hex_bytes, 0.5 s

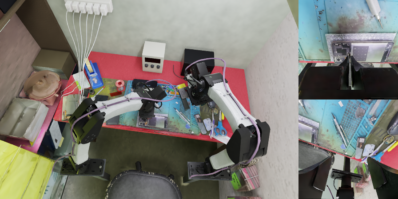R 230 776 394, -8 97 24, 95 0 31, 86. L 1 870 372, 5 96 28, 100 -3 -9, 3. Camera 919, 1 88 48, 100 -1 0

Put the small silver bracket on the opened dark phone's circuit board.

80080080080080080000B7F98018028098007FDFFF
